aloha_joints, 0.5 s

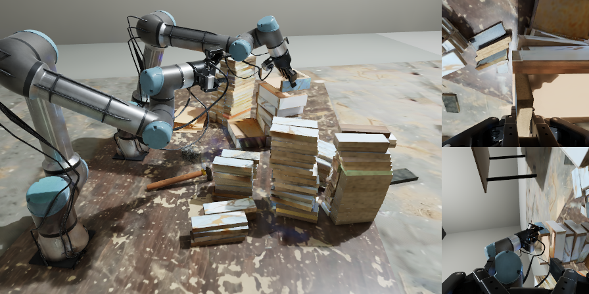R joints 103 -90 117 -203 -52 -86, 489 104 497, 63 77 -7, -13 3 -99, 83. L joints 84 -71 78 -121 -72 -31, 744 438 337, 43 27 -86, -48 88 3, 19. Camera 613 -978 819, -12 85 -51, 99 14 0
[1.458, -1.244, 1.355, -2.114, -1.249, -0.533, 0.22, 1.791, -1.576, 2.051, -3.536, -0.906, -1.501, 0.94]

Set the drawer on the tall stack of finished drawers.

[1.458, -1.244, 1.355, -2.113, -1.250, -0.533, 0.00, 1.687, -1.586, 2.089, -3.072, -1.128, -1.143, 0.94]
